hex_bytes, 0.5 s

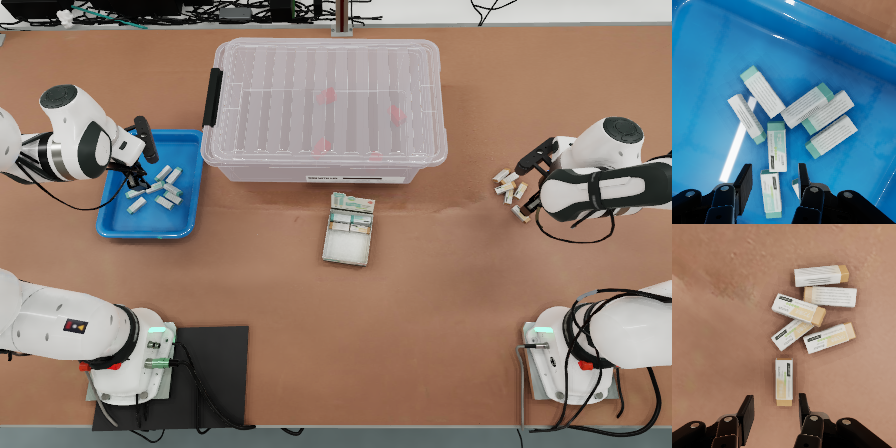R 500 973 403, -3 100 -1, 79 3 61, 42. L -532 976 489, 1 100 -1, 39 -1 -92, 42. Camera 1040, -1 94 35, 100 1 0

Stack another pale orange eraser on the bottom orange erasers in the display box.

8067FA80180180880188B800800800800800800878
